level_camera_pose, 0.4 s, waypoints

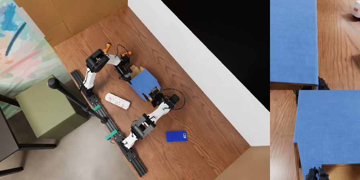R 130 1210 351, -55 52 66, 76 -1 64, 0. L -16 1275 469, 60 29 -74, -75 -10 -65, 2. Camera 1349, 1 95 31, 100 -1 0
R532802338445552566576499564000 L496819367560529426425490435002

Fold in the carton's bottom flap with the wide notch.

R532802338445552566577500564000 L496820370561534428423500436000
